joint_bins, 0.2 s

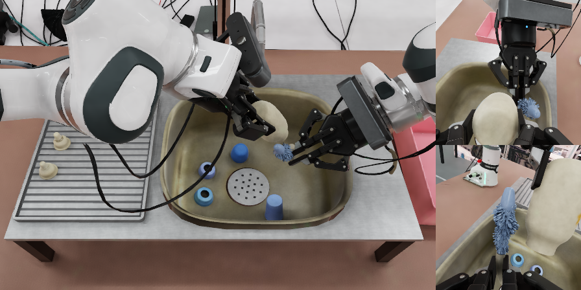R joints 40 -6 -13 -138 69 123 -139, 372 -133 282, -18 81 -56, 88 39 27, 12. L joints -18 5 -38 -115 -28 154 45, 396 -66 376, 15 -65 -75, -98 -22 0, 55. Camera -1 7 873, 56 1 -83, 2 -100 0

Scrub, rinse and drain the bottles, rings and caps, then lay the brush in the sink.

128 129 128 128 128 128 128 0 128 128 128 128 128 128 128 44
